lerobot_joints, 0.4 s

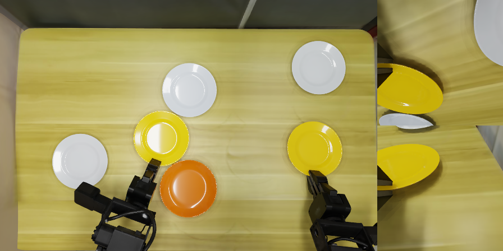R joints 60 -24 -2 -131 -112 -19 -24, 194 -324 28, 64 -6 -77, -76 7 -64, 7. L joints 38 24 -34 -126 85 -22 39, 218 86 23, 60 -22 -77, 72 -26 64, 6. Camera 295 4 703, 4 -1 -100, 1 -100 1
{"right_j1.pos": 60.1, "right_j2.pos": -23.6, "right_j3.pos": -2.0, "right_j4.pos": -131.2, "right_j5.pos": -112.5, "right_j6.pos": -18.6, "right_j7.pos": -24.3, "right_grip.pos": 6, "left_j1.pos": 38.5, "left_j2.pos": 23.9, "left_j3.pos": -34.1, "left_j4.pos": -126.3, "left_j5.pos": 85.2, "left_j6.pos": -21.9, "left_j7.pos": 39.0, "left_grip.pos": 6}

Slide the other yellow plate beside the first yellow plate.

{"right_j1.pos": 60.0, "right_j2.pos": -23.8, "right_j3.pos": -1.3, "right_j4.pos": -131.6, "right_j5.pos": -111.7, "right_j6.pos": -18.5, "right_j7.pos": -24.7, "right_grip.pos": 0, "left_j1.pos": 38.5, "left_j2.pos": 23.9, "left_j3.pos": -34.0, "left_j4.pos": -126.3, "left_j5.pos": 85.2, "left_j6.pos": -21.9, "left_j7.pos": 39.0, "left_grip.pos": 18}
